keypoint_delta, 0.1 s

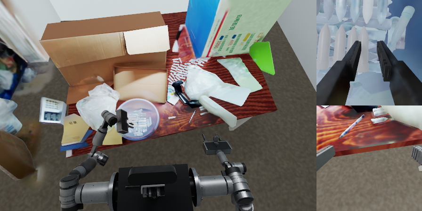R 370 1149 315, -4 62 78, 100 1 4, 92. L -203 1201 404, 40 91 6, 14 0 -99, 20. Camera 1291, 0 90 43, 100 0 0

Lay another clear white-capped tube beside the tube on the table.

R499501498501500500501500500 L502510507496500493504501485
